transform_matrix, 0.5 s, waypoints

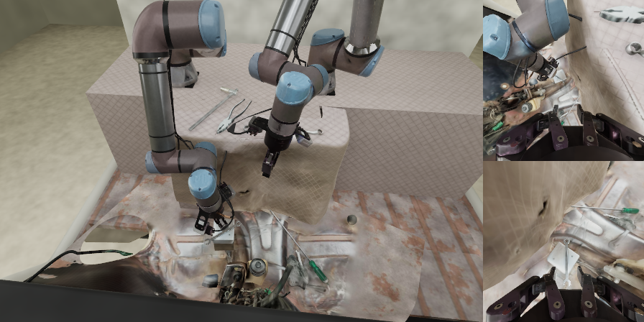R 533 -62 203, -21 8 -97, 76 64 -11, 49. L 498 109 473, -3 -12 -99, -95 30 -1, 45. Camera 1117 82 1113, -71 -7 -70, -10 100 0
right matrix: -0.612 0.762 -0.209 0.533 0.767 0.637 0.077 -0.062 0.192 -0.113 -0.975 0.203; gripper: 0.049
left matrix: -0.297 -0.954 -0.032 0.498 -0.946 0.299 -0.122 0.109 0.126 -0.007 -0.992 0.473; gripper: 0.045

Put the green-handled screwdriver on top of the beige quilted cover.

right matrix: -0.612 0.762 -0.211 0.533 0.767 0.637 0.077 -0.062 0.193 -0.115 -0.975 0.203; gripper: 0.050
left matrix: -0.545 -0.836 -0.058 0.613 -0.823 0.547 -0.151 0.203 0.158 -0.035 -0.987 0.289
